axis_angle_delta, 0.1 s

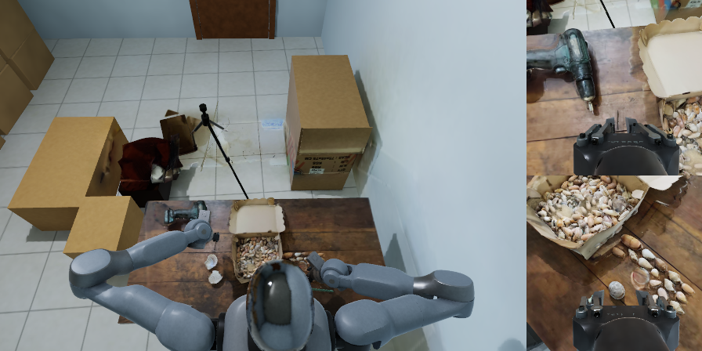R 273 -156 65, 24 24 -94, 69 -72 0, 54. L 430 252 108, 29 -3 -96, -11 -99 0, 20. Camera -93 38 1393, 56 -1 -83, -2 -100 1

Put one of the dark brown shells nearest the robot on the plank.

right position: 0.4 0.2 -0.3; rotation: -0.69 0.18 0.70 2.1; gripper: 5.4
left position: 0.1 0.0 0.1; rotation: 0.76 -0.47 -0.46 0.3; gripper: 2.0
